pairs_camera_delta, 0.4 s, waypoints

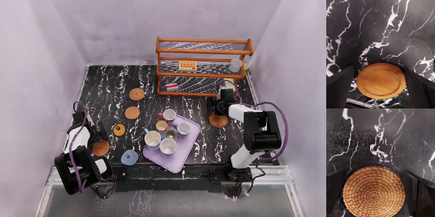R 319 15 1062, 1 -10 100, 100 -5 -1, 90. L -360 184 984, -12 26 96, 88 -43 22, 86. Camera 942, -3 -52 -85

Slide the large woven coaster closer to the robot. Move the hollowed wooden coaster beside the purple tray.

R: position x=-3 y=+70 z=-34 rotation rx=-3.6 ry=-1.4 rz=-1.5 | L: position x=+12 y=+18 z=-9 rotation rx=+0.9 ry=-0.1 rz=+1.2 grip=-1
